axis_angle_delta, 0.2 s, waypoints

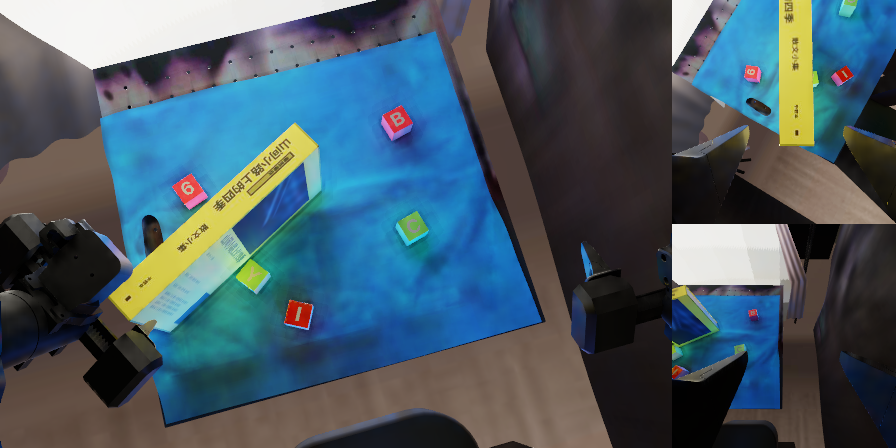R 356 -254 273, 75 0 -66, 0 -100 1, 86. L 446 225 203, 23 -34 -91, -87 -48 -4, 86. Camera 310 38 850, 22 -6 -97, -26 -96 0

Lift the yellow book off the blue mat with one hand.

right position: 0.0 0.0 0.1; rotation: -0.01 -0.81 0.58 0.1
left position: 0.4 -1.2 -3.0; rotation: 0.44 -0.15 -0.89 0.3
